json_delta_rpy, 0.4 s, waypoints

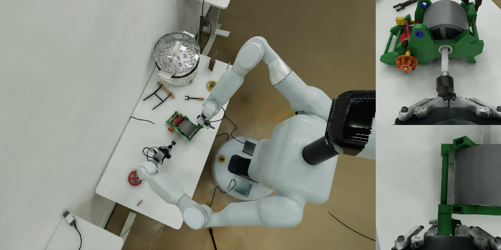R 424 -88 45, 8 23 -97, 95 -30 1, 20. L 551 97 52, -15 -66 -74, -95 30 -7, 0. Camera 390 213 1336, 9 -21 -97, -93 -37 0

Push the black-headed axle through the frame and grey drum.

{"right": {"position": {"x": -0.4, "y": 4.5, "z": 0.8}, "rotation": {"roll": 0.6, "pitch": -0.1, "yaw": 0.4}, "grip": 0.00}, "left": {"position": {"x": -12.7, "y": -36.8, "z": 1.3}, "rotation": {"roll": -1.1, "pitch": 0.4, "yaw": -0.9}}}
